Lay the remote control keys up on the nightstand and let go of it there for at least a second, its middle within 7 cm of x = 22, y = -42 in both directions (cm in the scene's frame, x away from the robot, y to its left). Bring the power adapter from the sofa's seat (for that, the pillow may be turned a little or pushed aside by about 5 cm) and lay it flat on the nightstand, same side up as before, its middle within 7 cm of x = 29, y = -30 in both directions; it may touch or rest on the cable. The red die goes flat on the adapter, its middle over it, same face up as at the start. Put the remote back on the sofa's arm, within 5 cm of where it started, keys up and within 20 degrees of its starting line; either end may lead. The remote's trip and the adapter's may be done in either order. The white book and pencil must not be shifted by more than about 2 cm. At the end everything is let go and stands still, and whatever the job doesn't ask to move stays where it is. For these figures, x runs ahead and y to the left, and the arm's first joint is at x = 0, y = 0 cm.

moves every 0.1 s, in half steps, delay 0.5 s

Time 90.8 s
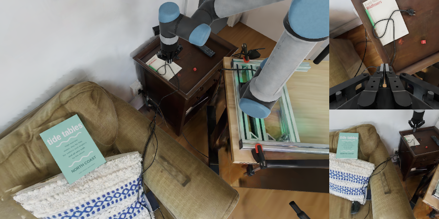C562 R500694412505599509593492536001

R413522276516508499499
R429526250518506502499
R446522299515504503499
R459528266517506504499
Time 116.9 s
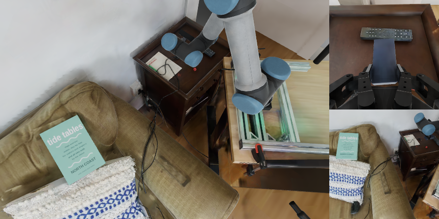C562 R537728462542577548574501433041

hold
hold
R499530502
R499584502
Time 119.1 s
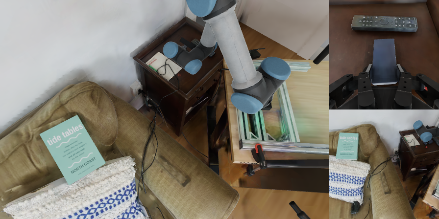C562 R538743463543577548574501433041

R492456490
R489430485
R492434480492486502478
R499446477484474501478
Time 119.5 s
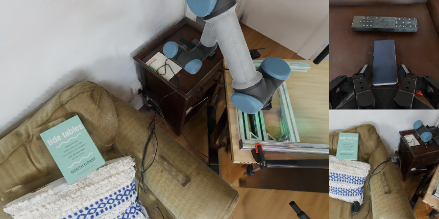C562 R538742463543577548574501433062

R505462475477462501478
R510474475472452502490
R511482476470448501488
R513484477467446502500
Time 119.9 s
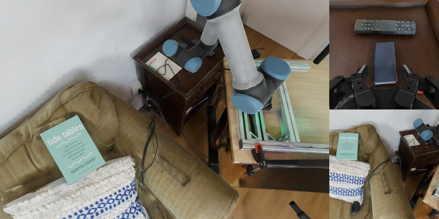C562 R537736462542577548574501433062

R513486477467446502500
R513486477467446502500
R513486477467444502500
R511486476469444503500
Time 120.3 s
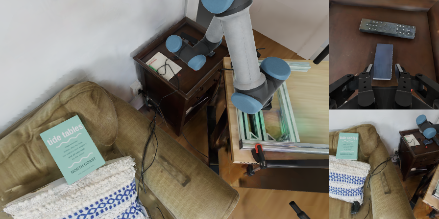C562 R538732459534582546584496446040

R513486475469444503500
R513486475469444503500
R513486475469446503500
R514486476467446502500
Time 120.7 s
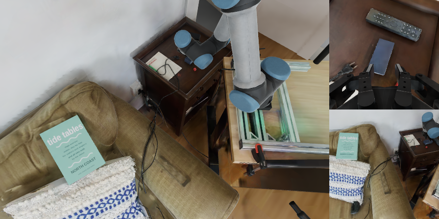C562 R539730457524588541594490467040

R514486476467446502500
R514486476467444502500
R515486474467444502500
R514486473467444502500
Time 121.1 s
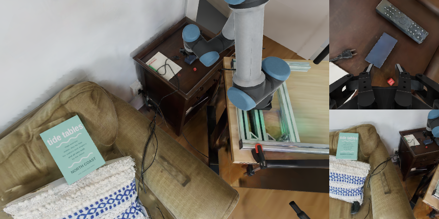C562 R540728454514593534599489491040

R514486473466446503500
R514486473466446503500
R515486474466446503500
R514486476468446505500
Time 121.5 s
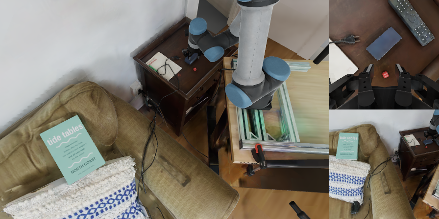C562 R542726451507597523598490516040

R511488481476458503500
R508492488484472501500
R505496493492484502500
R501498498494492501500
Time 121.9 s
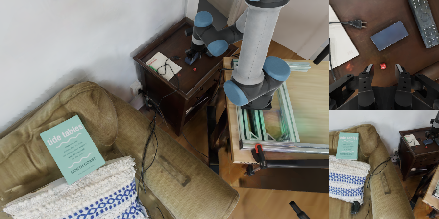C562 R543724448502599510592494539040

hold
hold
hold
hold
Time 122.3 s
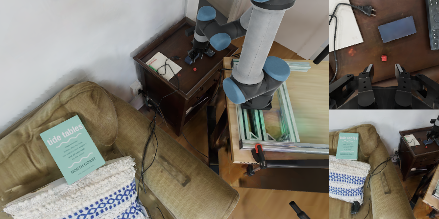C562 R545723445500600501584499554040

hold
hold
hold
hold
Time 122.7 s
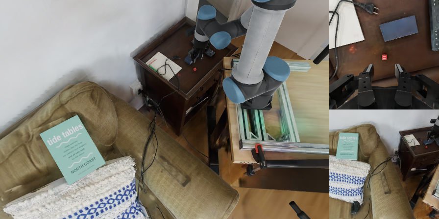C562 R545723445500600499583501555040

R500512500
R498540503
R498576503501498498500
R500608500
R503620495500496500500
R504608491
R505578489
R504548491
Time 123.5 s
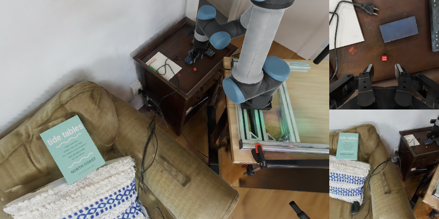C562 R544725446500600499583501555040

R503526492
R502512494
R502506494
R502504494
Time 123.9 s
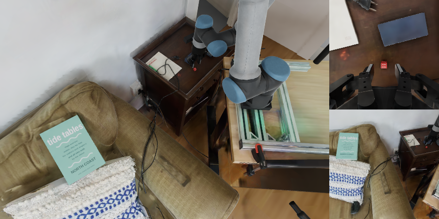C562 R544738446500600500583500556040

R503502495
hold
hold
hold
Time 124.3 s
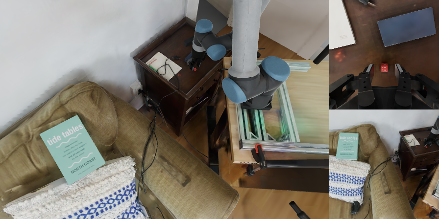C562 R545741446500600500583501556040

hold
hold
hold
R499506502
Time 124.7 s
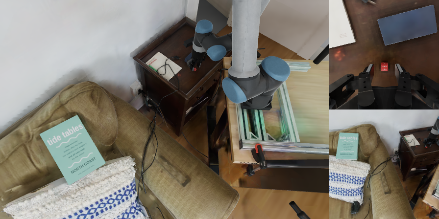C562 R545742445500600499582501557040

R499512502
R499516502
R499520502
R499518502
R499518502
R499512502501500498460
R499508502501500498460
R499504502501500498460
